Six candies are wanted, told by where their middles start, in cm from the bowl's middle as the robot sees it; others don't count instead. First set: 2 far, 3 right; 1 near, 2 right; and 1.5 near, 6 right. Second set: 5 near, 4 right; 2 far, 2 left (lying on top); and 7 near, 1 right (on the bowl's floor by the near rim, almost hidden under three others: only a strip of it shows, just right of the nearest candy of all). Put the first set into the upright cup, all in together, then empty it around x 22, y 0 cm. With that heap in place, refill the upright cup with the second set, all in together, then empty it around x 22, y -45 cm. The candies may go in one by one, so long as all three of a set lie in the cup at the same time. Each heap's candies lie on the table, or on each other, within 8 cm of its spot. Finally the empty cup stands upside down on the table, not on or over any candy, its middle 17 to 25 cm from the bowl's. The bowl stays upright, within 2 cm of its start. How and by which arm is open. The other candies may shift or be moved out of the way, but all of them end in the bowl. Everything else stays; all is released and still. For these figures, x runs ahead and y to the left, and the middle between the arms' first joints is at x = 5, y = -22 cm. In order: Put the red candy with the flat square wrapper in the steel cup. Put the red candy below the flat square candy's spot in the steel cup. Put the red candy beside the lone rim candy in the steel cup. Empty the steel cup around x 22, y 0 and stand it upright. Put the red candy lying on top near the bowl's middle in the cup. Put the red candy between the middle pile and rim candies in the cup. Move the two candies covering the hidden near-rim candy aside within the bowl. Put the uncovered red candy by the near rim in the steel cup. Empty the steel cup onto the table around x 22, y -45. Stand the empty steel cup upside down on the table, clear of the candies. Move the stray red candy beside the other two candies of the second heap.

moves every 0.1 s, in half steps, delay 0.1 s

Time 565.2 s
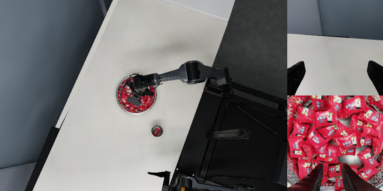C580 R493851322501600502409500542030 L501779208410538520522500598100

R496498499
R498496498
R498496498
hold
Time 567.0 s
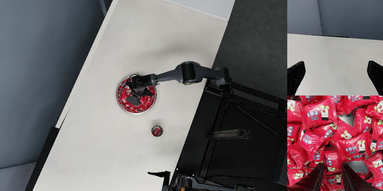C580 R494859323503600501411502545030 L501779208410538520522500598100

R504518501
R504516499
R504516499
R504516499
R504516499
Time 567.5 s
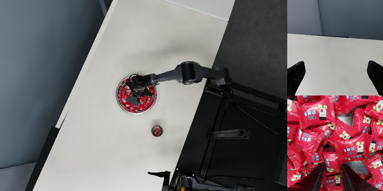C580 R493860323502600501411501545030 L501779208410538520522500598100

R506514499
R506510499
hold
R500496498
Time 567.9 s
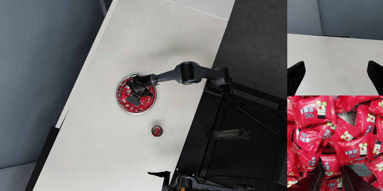C580 R494862323503600501411502546030 L501779208410538520522500598100

hold
hold
R500498500500500500470
R500498500500500500470
R500498500500500500474
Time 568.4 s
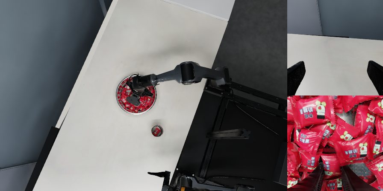C580 R494862323503600501411502546027 L501779208410538520522500598100

R500498500500500500474
R500498500500500502474
R498476500499500504490
R500454500499500506490
R500416498498500512490
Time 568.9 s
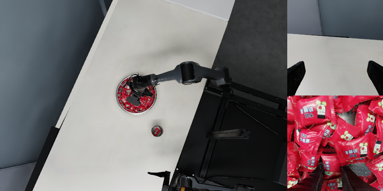C580 R494862323502600501411502546027 L501779208410538520522500598100

R496380497498500518490
R503366475496506519490
R514366456494512517490
R532400423491522511490
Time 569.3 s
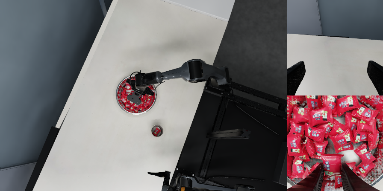C580 R494846322494600500413495548027 L501779208410538520522500598100

R545432395491528505490
R553456380488534502490
R554464376488536502490
R554464376488538502490
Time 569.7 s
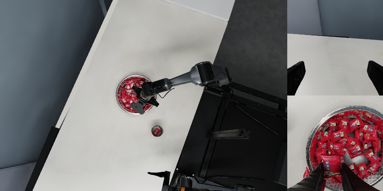C580 R501836303491600498422494563027 L501779208410538520522500598100

R552462376486538502490
R552464376488538502490
R551466378488538502490
R547482385490538499490
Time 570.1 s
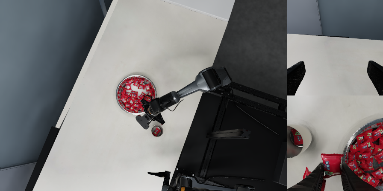C580 R509834285491599495435498576027 L501779208410538520522500598100

R541496396494536497490
R528510424497528496490
R518522449501522494490
R507512475502512498490
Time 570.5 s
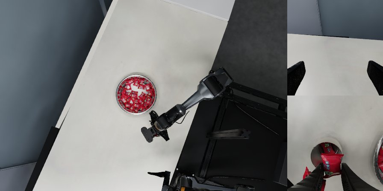C580 R517835268492600494450501586027 L501779208410538520522500598100

R499500490500506500490
R494488497
R492486499
R494486499
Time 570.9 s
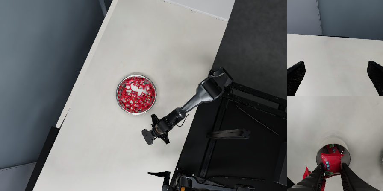C580 R518837267494600495453501588027 L501779208410538520522500598100

R494488499
R496490499
R496492501
R498494500
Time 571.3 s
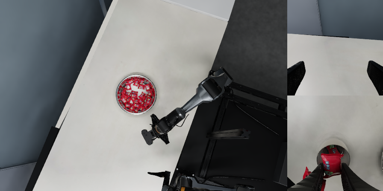C580 R517836266493600495453501588027 L501779208410538520522500598100

R498496500
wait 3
R491492521502492502490
R483488541502486502490
R468488577504474503490
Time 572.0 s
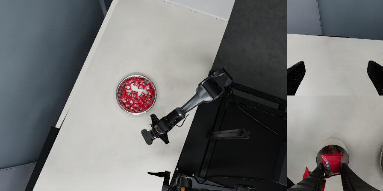C580 R516835268493600495451501587027 L501779208410538520522500598100

R457494604506466503490
R453508621508462501490
R452518625508462499490
R452524623508462499490
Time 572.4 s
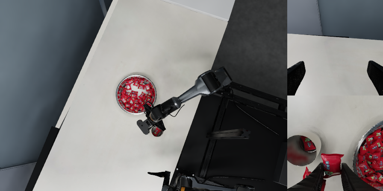C580 R508835286493600498436497576027 L501779208410538520522500598100

R451526621506462499490
R449528620506462499490
R449534620506462499490
R450538609504464499490
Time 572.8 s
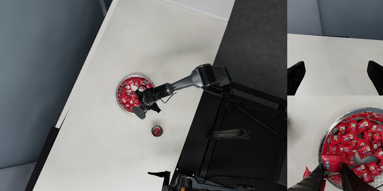C580 R501838307494600501422495562027 L501779208410538520522500598100

R451538599504466499490
R461554574501472496490
R471570554501480492490
R483580526501488490490
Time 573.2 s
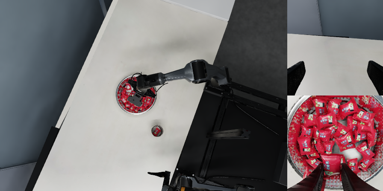C580 R495845322497600502413497549027 L501779208410538520522500598100

R491584509498494488490
R494572499499498492490
R494558499
R494546497
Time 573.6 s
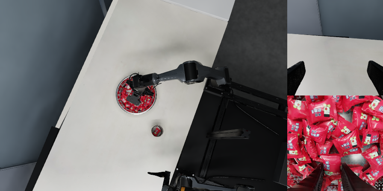C580 R495855323503600503412502547027 L501779208410538520522500598100

R494542497
R497534496498500500514
R502526498498500498506
R504520497
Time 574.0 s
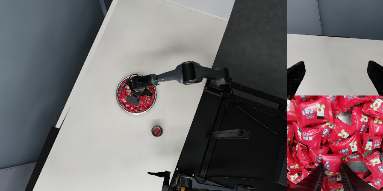C580 R493859323502600503412500547031 L501779208410538520522500598100

R506520497
R506520497
R506518497
R506518497
R503518494
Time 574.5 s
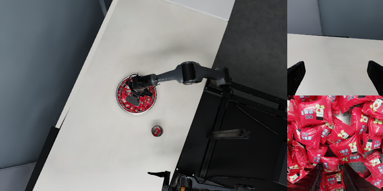C580 R493859323501600503411500547033 L501779208410538520522500598100

R501516490
R503516492
R503514492
R503508494
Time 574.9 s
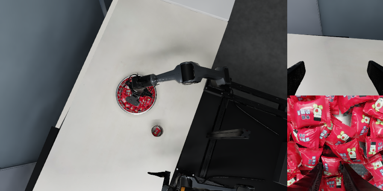C580 R493861323502600502412501547033 L501779208410538520522500598100

R501500494
R501500496
R501500496
R501500496
R501500496
R501500496
R501500496
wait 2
R501500494
R501500490
R499500490
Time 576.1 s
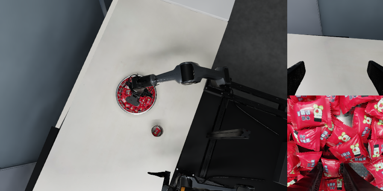C580 R493862323502600502412501547033 L501779208410538520522500598100

R499500494
R500500498500500500468
R498496500500500502468
R498496502500500502474
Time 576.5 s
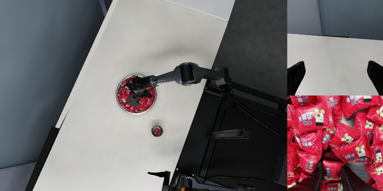C580 R493862322503600502411501546027 L501779208410538520522500598100

R498496502500500500474
R500498502500500500474
R500472502499500504490
R498446500499500508490
R498402500498500514490
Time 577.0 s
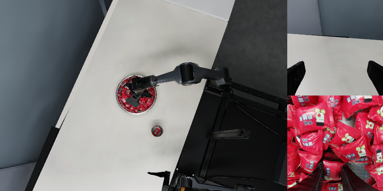C580 R494861321503600501412502547027 L501779208410538520522500598100

R494362499497502521490
R510356468495510521490
R528370438494520517490
R547408401491530509490
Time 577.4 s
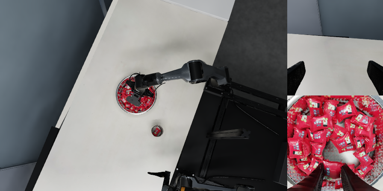C580 R493844319493600500413494549026 L501779208410538520522500598100

R559438379490538503490
R562456373488542502476
R564462373488544502476
R560460375488544502476
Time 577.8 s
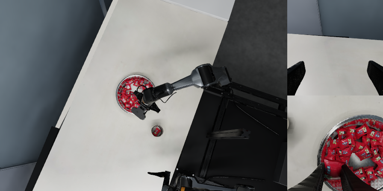C580 R504835295491600497426496567024 L501779208410538520522500598100

R560460375488544502490
R555474382490544499490
R549488385492542499490
R533504415496534497490
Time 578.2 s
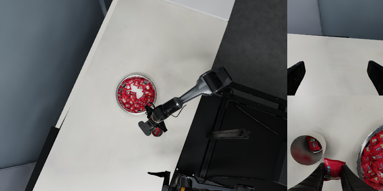C580 R513833276492599494441500581024 L501779208410538520522500598100

R523520443501526496490
R507514477504516497490
R496500499504508501490
R489488508
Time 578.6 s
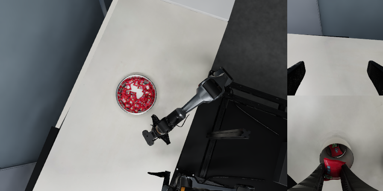C580 R519837265495600494452503588024 L501779208410538520522500598100

R487484508
R487484508
R487484508
R491488507
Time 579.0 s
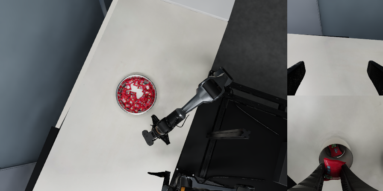C580 R518837266494600495452502588024 L501779208410538520522500598100

R495492505
R497494504
R496494503
R498494502
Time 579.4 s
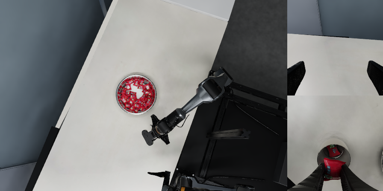C580 R518836266493600496452500588024 L501779208410538520522500598100

R498494502
R498496500
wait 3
R498518500501502496490
R498534502503500494490
R500550502505500491490
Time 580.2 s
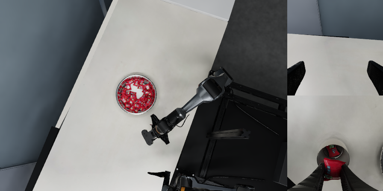C580 R517836266493600496453500588024 L501779208410538520522500598100

R502562502509500489490
R504562499509500489490
R504556497507500491490
R504536497503500494514
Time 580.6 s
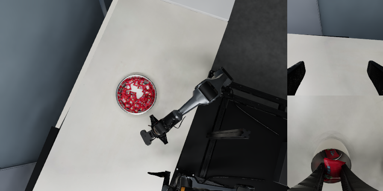C580 R517844267498600500453499588024 L501779208410538520522500598100

R504522497501500496505
R503514496
R501512496
R503512496
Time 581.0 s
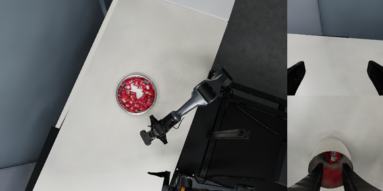C580 R517846267499600501453499588029 L501779208410538520522500598100

R504510497
R504506497
R501504496
R502502498
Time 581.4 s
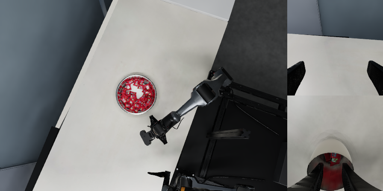C580 R517847267500600501453499588029 L501779208410538520522500598100

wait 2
R500474498497498504500
R500450498493498509500
R493426521490506513500
R484412545488516516500
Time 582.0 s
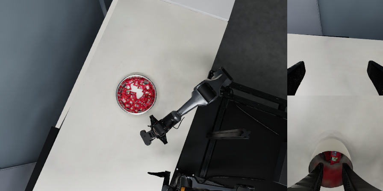C580 R517844267498600500453499588029 L501779208410538520522500598100

R469442587491530509500
R455474621496542503500
R452500640500548498500
R452508643501550496500
